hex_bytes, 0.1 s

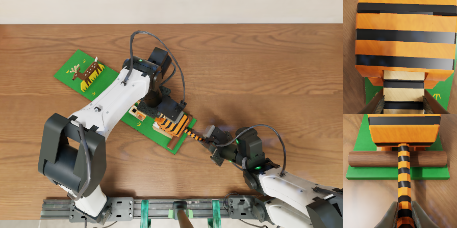R 111 731 154, -69 57 44, 53 -1 85, 13. L -37 680 247, 16 99 -5, -51 4 -86, 31. Camera 784, 0 95 33, 100 0 0

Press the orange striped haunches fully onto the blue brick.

806802800800800800E9C77C7BF78785E7797F1FFF
